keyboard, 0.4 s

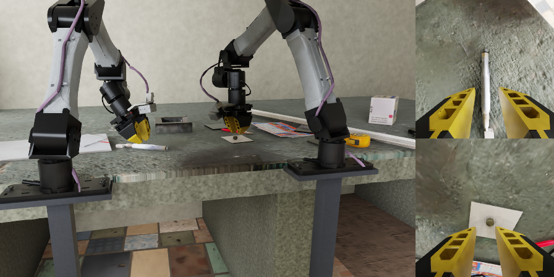R 97 229 1056, 2 100 -3, -56 4 83, 31. L -199 231 955, 54 82 -17, -29 0 -96, 38. Camera 265, 0 24 97, 100 0 0

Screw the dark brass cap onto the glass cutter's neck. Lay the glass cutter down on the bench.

R> f8 s1 x1 L> d3 f8 e1 x7
